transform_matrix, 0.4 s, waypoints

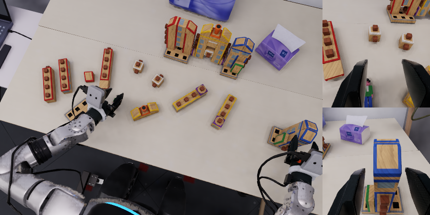R 409 -344 154, 96 4 -27, 4 -100 0, 48. L 322 230 102, 91 -9 -40, -3 -99 15, 41. Camera 137 -22 857, 26 12 -96, 43 -90 0
right matrix: 0.273 0.041 0.961 0.409 0.015 -0.999 0.038 -0.344 0.962 0.004 -0.274 0.154; gripper: 0.048
left matrix: 0.408 -0.030 0.912 0.322 0.122 -0.989 -0.087 0.230 0.905 0.147 -0.400 0.102; gripper: 0.041

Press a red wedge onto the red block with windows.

right matrix: 0.273 0.034 0.961 0.408 -0.001 -0.999 0.036 -0.347 0.962 -0.011 -0.272 0.153; gripper: 0.050
left matrix: 0.514 0.192 0.836 0.328 0.190 -0.976 0.107 0.289 0.836 0.104 -0.538 0.089; gripper: 0.040
